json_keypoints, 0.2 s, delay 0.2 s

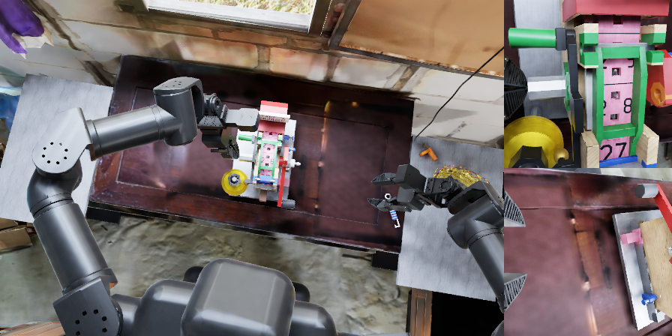R 380 -308 121, 1 61 -79, 99 -13 -9, 46. L 415 88 147, -24 -35 -91, -97 5 24, 0. Camera 148 -8 1376, 19 3 -98, 16 -99 0
{"right": {"points": [378.8, -381.6, 215.5, 347.0, -303.8, 123.6, 412.2, -312.7, 117.4]}, "left": {"points": [444.1, 129.1, 255.5, 405.1, 88.2, 149.2, 424.5, 87.2, 144.4]}}

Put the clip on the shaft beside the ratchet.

{"right": {"points": [361.0, -447.1, 222.0, 324.8, -405.3, 110.5, 388.0, -422.6, 103.0]}, "left": {"points": [444.2, 129.0, 255.5, 405.2, 88.2, 149.2, 424.6, 87.3, 144.3]}}
